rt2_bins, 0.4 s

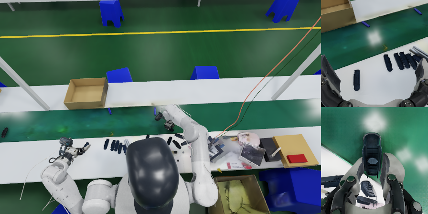R 534 -143 16, 0 0 -100, 76 -64 0, 27. L 351 451 247, 90 -34 -28, -35 -94 0, 126. Camera -102 -30 1280, 56 -3 -83, -6 -100 0

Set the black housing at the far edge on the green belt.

0 127 128 124 128 128 128 221 128 128 128 128 128 128 0
